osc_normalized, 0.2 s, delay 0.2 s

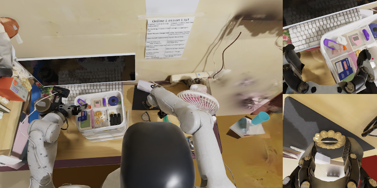R 554 -51 14, 24 13 -96, -57 82 -3, 60. L 450 340 308, 76 -23 -61, -26 -96 3, 120. Camera 44 21 1249, 42 -2 -91, -3 -100 0

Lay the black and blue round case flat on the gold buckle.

[0.006, -0.001, 0.215, 0.000, 0.000, 0.000, 0.00, 0.000, 0.000, 0.000, 0.000, 0.000, 0.000, -1.00]
